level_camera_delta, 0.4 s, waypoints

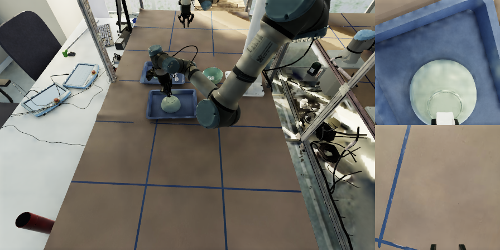R -13 822 1633, 0 100 0, 98 0 22, 30. L -118 886 891, 17 98 -5, 31 0 95, 22. Camera 999, 0 81 59, 100 0 0

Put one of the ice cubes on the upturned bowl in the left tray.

R500500500500500500499 L503511501500500500478
